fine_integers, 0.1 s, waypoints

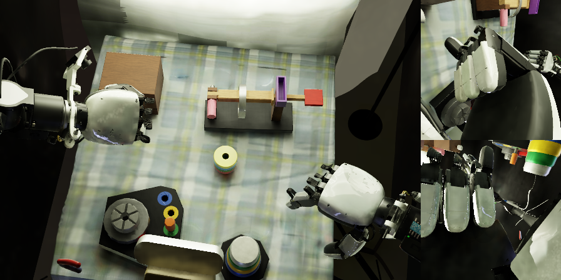R 319 -204 61, -39 65 -65, -70 -67 -25, 80, tips 40 125 69, 42 18 77, 27 75 4, 41 71 -10, 53 70 -27. L 488 157 92, 36 1 -93, 0 -100 -1, 38, tips 18 -103 82, 18 -39 84, 19 -74 17, 37 -73 8, 51 -74 -6. Camera 11 -50 1016, 43 4 -90, 8 -100 0
31901,-20412,6142,-23056,8345,8769,7995,4001,12520,6919,4153,1812,7738,2682,7473,417,4136,7117,-1035,5270,6953,-2685,48769,15664,9197,-30744,48,-5765,3831,1827,-10320,8226,1832,-3911,8370,1918,-7361,1727,3684,-7339,812,5121,-7447,-608

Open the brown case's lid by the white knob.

31909,-20399,6167,-23037,8298,8758,7680,3993,12565,6916,4141,1767,7740,2682,7474,418,4136,7117,-1035,5270,6953,-2685,49759,15674,8079,-30741,194,-5765,4371,1836,-10268,8218,1835,-3933,8364,1918,-7361,1727,3685,-7339,813,5121,-7447,-608
